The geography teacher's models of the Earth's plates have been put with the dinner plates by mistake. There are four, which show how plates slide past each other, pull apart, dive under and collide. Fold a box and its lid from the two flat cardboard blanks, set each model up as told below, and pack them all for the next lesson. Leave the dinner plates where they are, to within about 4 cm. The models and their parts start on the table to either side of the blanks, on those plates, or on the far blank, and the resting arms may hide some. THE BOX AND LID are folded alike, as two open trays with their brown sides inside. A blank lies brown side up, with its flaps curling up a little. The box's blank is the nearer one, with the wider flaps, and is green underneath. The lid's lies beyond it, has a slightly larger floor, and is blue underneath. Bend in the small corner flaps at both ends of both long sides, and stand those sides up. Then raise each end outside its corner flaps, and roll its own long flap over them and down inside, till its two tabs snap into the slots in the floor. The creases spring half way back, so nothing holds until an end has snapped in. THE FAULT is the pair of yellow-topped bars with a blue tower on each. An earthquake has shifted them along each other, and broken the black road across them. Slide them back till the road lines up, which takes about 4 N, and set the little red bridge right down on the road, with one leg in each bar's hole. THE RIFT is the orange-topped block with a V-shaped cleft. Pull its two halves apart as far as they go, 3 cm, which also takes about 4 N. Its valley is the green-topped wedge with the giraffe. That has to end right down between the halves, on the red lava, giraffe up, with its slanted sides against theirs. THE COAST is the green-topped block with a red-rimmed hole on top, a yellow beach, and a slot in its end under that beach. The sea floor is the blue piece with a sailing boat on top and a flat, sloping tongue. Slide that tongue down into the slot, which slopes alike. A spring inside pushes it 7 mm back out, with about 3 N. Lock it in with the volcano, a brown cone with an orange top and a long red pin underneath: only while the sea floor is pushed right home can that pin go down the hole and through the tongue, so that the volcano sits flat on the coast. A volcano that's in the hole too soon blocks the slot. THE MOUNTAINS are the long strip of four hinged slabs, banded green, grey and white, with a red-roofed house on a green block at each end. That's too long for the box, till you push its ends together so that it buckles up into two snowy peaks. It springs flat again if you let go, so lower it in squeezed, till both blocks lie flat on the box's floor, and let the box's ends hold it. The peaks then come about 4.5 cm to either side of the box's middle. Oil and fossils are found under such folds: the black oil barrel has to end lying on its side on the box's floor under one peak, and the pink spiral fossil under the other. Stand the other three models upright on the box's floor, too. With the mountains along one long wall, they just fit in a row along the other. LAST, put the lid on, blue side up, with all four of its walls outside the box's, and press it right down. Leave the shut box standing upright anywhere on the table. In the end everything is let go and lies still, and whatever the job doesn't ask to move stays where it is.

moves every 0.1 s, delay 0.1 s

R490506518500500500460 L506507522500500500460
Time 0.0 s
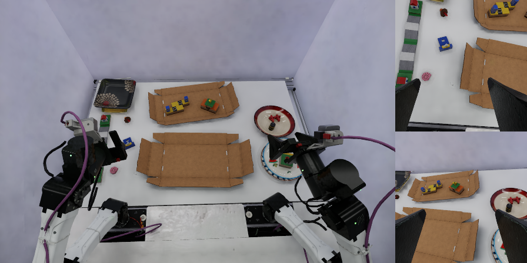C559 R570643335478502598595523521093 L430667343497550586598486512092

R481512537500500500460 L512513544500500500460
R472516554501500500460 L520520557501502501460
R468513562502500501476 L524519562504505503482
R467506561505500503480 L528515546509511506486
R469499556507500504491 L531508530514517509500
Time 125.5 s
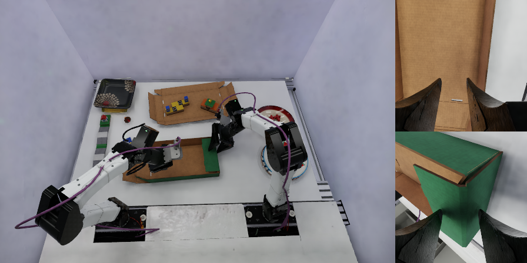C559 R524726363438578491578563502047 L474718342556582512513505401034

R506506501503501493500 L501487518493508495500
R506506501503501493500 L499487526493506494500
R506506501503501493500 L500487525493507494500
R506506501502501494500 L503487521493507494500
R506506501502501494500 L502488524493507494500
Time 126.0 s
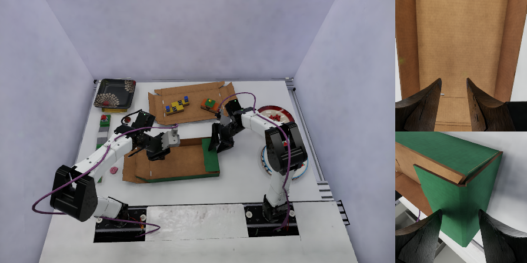C559 R524726363438578491578563502047 L471717354555583507513500401034

R505505500502501494500 L502489522493507494500
R505505500502501494500 L502489520493506493500
R506505501502501494500 L501490517493505493500
R506505501502501495500 L503490511493506493500
R506505501502501495500 L505489508493506493500
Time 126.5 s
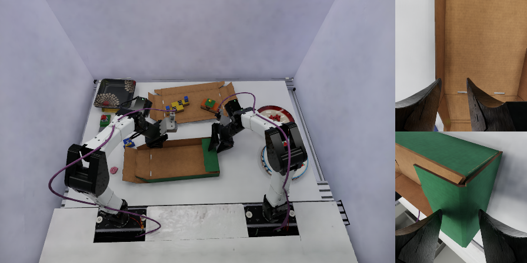C559 R524726363438578492578562501047 L468717369556583503513495401034

R506505500502501495500 L507490506494505493500
R506505501502501495500 L507490502494505493500
R506505501502501495500 L508489497494504493500
R506505501502501495500 L509490496495504493500
R506505501502501495500 L509492495495504493500
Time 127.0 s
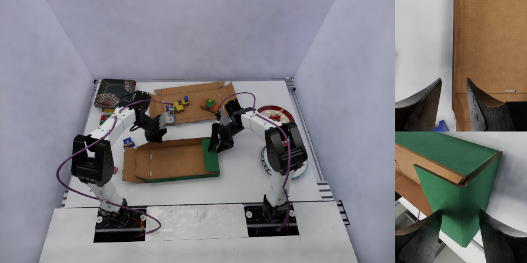C559 R524726363438578492578562501047 L467718374556583500511493401034

R506505501502501495500 L509494496496504493500
R506505501502501495500 L509495498496504493500
R506505500502501496500 L509495499496503493500
R505505500501501496500 L510492498497503493500
R505505500501501497500 L510490497497503493500
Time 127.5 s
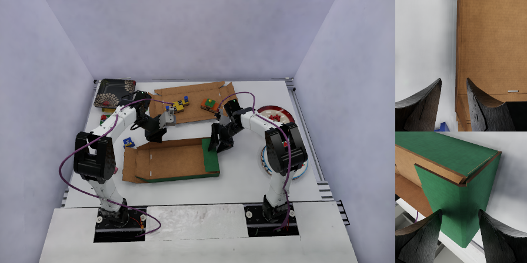C559 R524726363440580493580560502047 L466720375555583498511491401034

R505505500 L511488496498503493500
R505505500 L511488496498503493500
R505505500 L511488495498503493500
R505505500 L511488495498503493500
R505505500 L510488495498503493500
R505504500 L510488495498503493500
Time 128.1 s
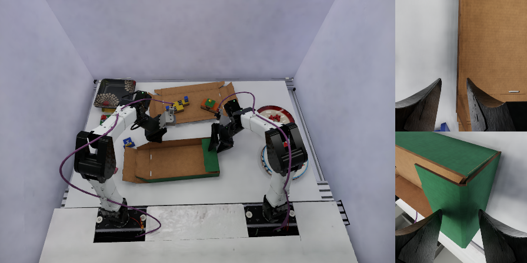C559 R524726363440580493580560503047 L466720375555583498511491401034

R505504500 L510488495498503493500
R504503500 L511488495498503493500
R504503500 L511488495498503493500
R504503500 L510489495498503493500
R504503500 L509491494497503494500
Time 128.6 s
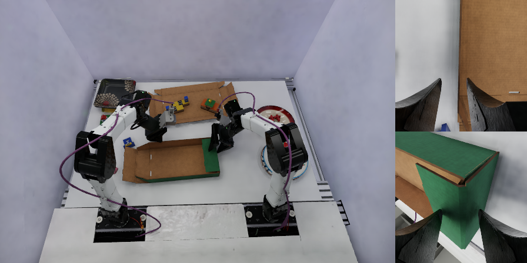C559 R524726363441580494580560503047 L467720375556582499511491401034

R504503500 L508491494497503494500
R504503500 L508491494497502495500
R503503499 L507492494497502495500
R502503499 L507493494497502495500
L507493494497502495500
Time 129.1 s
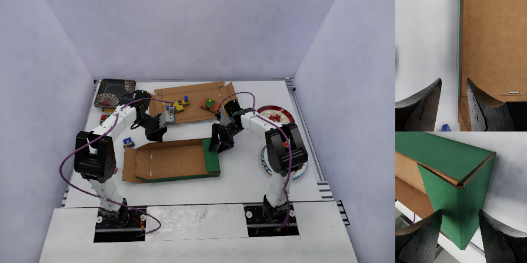C559 R525727363442581494581558503047 L467719375557582499510491401034

R499499498 L507492494497502495500
R497498498498499502500 L507492494497502495500
R497497498498499503500 L507492494497502495500
R495495498498498504500 L507492494497502495500
R495495498498498505500 L507492494497502495500
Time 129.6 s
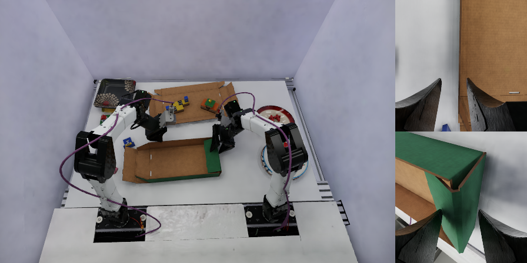C559 R526728363445583495583555503047 L468719375557582498510491401034

R494495497498498505500 L506494494497502496500
R494495497498498505500 L504496495498501497500
R494495497498498505500 L502499496
R494495497498498505500 L501500497
R494495497498498505500 L501500498
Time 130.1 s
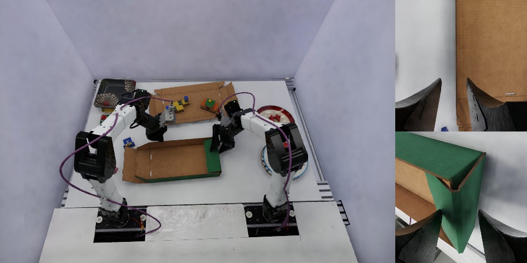C559 R526728363445583495583555503047 L469717374560580497508490401034

R494495497498498505500 L501501498
R492496498498499503495 L501501498
R490497498498499502495 L500501498
R488498499498499501500 L500501498
R487499500499499499500 L500501498
R487501500499500494500 L500501498
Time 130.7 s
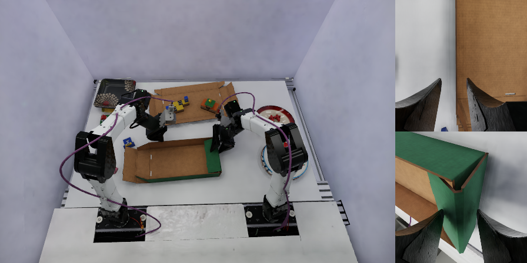C559 R526728363445583495583555504043 L469717374560580497508490401034

R488504501500500488500 L500501498
R490504502500501484500 L500501498
R492505503500502482500 L500501498
R493507503500503481500 L500501498
R495508503500503481500
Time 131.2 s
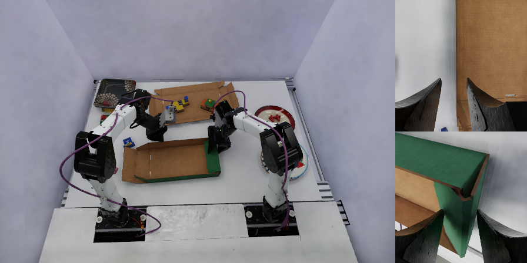C559 R523730362461592495592539507043 L469717374560580497508490401034

R496508502501503480500
R496508502501504480500
R497507502501504479500
R498507502501504479500
R499505502501504484500
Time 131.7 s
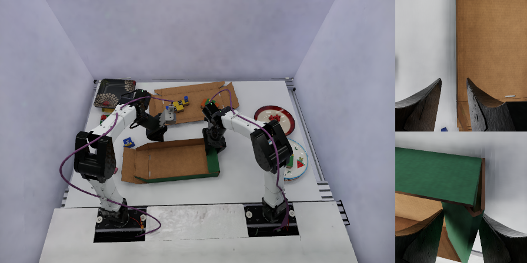C559 R522733363483599497598517508043 L469717374561580497508490401034

R500502502501504490500
R499499502500504495500
R498497502500504497500
R497496502500503498500
R496497502
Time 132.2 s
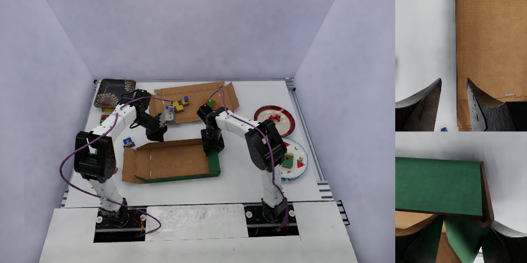C559 R522735363491600498599509507043 L469717374560580496508489401034

R495496502
R495496502
R495496502
R495496502
R495496502
R495497502
R495498501
